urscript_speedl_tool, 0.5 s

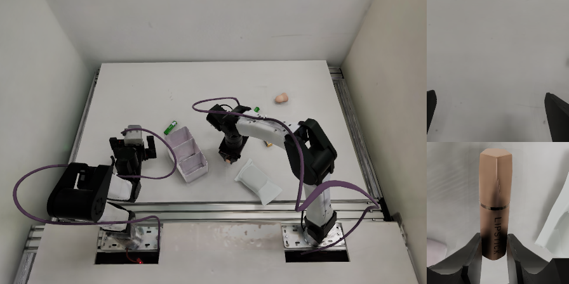R 50 885 444, 7 99 15, 88 1 -47, 20. L -294 860 501, -12 23 97, 99 10 10, 90. Camera 939, -1 86 50, 100 1 0

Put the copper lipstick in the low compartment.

speedl(in_tool([-0.083, -0.091, -0.104, 0.03, -0.47, 0.43]), a=5) # right
rq_move(255) # right
speedl(in_tool([0.000, 0.000, 0.000, 0.00, 0.00, 0.00]), a=5) # left
rq_move(2) # left
